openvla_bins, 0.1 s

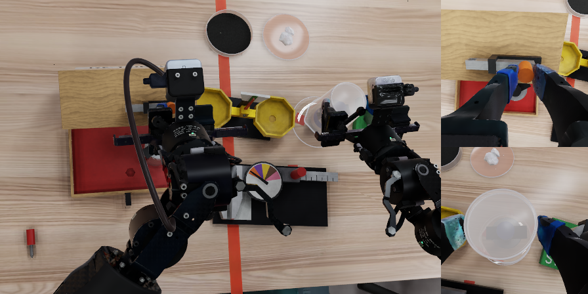R 203 -74 846, -24 -60 76, 97 -10 23, 64. L -67 -52 717, -24 -45 86, 97 -9 23, 14. Camera 873, 20 -20 -96

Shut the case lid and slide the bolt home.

128 128 130 128 128 128 162 128 139 130 132 127 128 21
